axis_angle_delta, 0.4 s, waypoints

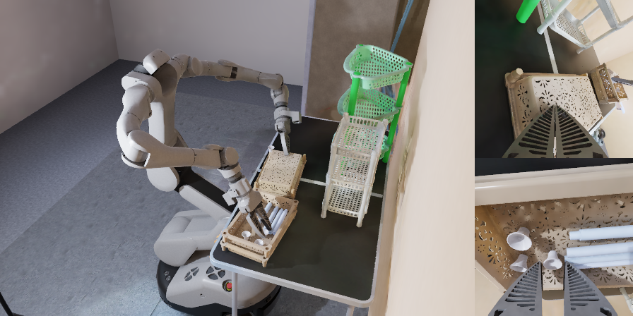R 571 -285 78, 55 -11 -83, 19 98 0, 41. L 504 298 64, 33 -73 -60, -23 -68 70, 0. Camera 886 -1462 1253, -28 77 -56, 94 34 0

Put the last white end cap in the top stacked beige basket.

right position: 0.3 0.1 0.2; rotation: -0.18 -0.67 0.72 0.4; gripper: 4.2
left position: -0.4 0.6 -1.0; rotation: 0.92 0.34 0.22 1.5
